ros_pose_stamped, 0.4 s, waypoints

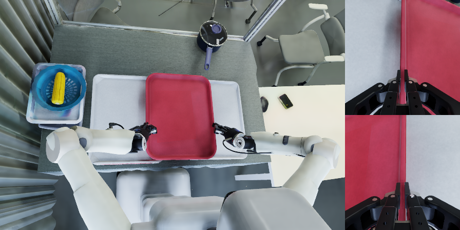R 399 -232 122, 58 28 -77, -1 -94 -35, 9. L 403 111 121, 57 -28 -77, 0 -94 34, 9. Camera 151 201 1140, 28 -20 -94, -5 -98 19
right_pose: {position: {x: 0.3988, y: -0.2325, z: 0.1223}, orientation: {x: -0.938, y: 0.057, z: -0.297, w: 0.166}}
right_gripper: {position: 0.0091}
left_pose: {position: {x: 0.4035, y: 0.1115, z: 0.1208}, orientation: {x: 0.940, y: 0.049, z: 0.296, w: 0.165}}
left_gripper: {position: 0.0093}

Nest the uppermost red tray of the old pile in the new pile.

right_pose: {position: {x: 0.4011, y: -0.3881, z: 0.1194}, orientation: {x: -0.938, y: 0.060, z: -0.299, w: 0.163}}
right_gripper: {position: 0.0000}
left_pose: {position: {x: 0.4042, y: -0.0432, z: 0.1172}, orientation: {x: 0.940, y: 0.047, z: 0.294, w: 0.168}}
left_gripper: {position: 0.0000}
